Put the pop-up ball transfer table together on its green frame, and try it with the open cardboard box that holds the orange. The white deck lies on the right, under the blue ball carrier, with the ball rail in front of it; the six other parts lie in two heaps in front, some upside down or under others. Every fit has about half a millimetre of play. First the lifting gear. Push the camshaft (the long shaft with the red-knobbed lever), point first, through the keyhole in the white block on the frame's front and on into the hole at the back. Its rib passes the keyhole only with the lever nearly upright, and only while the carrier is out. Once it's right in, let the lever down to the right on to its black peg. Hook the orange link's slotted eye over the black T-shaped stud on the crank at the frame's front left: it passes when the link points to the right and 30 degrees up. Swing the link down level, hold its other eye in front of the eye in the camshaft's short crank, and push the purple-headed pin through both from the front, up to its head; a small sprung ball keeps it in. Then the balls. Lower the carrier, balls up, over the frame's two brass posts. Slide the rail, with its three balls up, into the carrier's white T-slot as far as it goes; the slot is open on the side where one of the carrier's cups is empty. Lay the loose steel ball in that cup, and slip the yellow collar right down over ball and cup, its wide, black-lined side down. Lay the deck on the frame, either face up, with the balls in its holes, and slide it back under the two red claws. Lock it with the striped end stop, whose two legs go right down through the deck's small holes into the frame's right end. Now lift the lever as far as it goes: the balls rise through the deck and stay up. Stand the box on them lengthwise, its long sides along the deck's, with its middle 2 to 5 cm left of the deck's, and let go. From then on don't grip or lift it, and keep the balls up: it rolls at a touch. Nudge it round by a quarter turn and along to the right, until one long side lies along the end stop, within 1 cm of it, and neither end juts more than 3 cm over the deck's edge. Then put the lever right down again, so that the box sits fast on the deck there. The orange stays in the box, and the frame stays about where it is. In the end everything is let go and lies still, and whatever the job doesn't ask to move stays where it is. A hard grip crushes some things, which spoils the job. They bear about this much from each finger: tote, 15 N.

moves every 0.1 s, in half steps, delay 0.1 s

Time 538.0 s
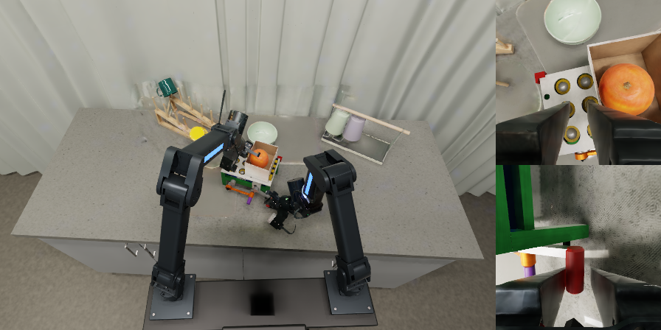C556 R519762377437571532567570478024 L496717413518586547586510449018

R529470489500500502505
R525462485502498500500
R513456483506494500500
R479454481512490497485
R453456482518486495485
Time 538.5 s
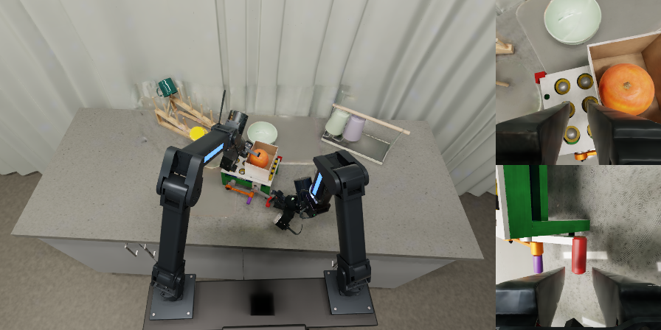C556 R523755374437571533569570480026 L496717413518586547586510449018

R433472485524484493485
R428488491528486493492
R442496495524490495500
R450508498520492497500
R454516504520494499500
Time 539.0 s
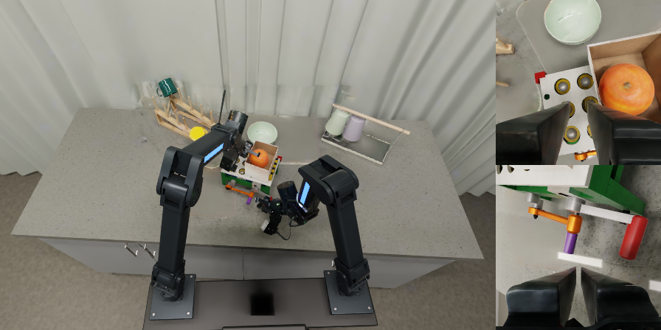C556 R508752370436568536573568501004 L496717413518586547586510449018

R454518502518492501500
R462512504516494501500
R471508513514496501500
R479508517512496501500
R487506515508498500500
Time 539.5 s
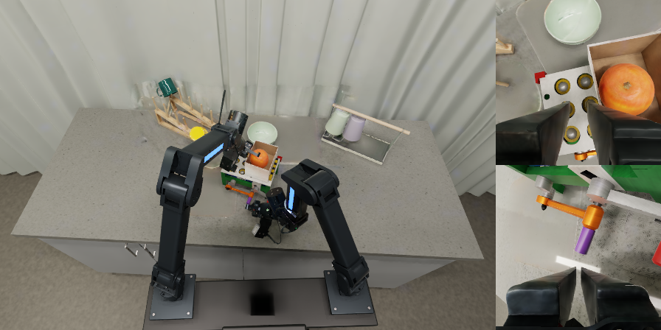C556 R500756370435564540573567512004 L496717413518586547586510449018

R495500514
R501498516
R505498516
R505500514
R505500514
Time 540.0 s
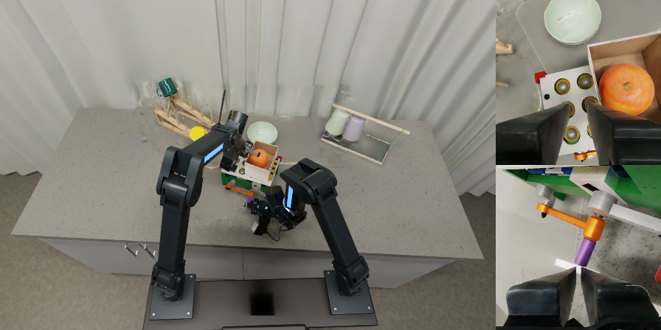C556 R499757373434563541573567514004 L496717413518586547586510449018

R505498514
R505498512
R503496512
R503496512
R503496512
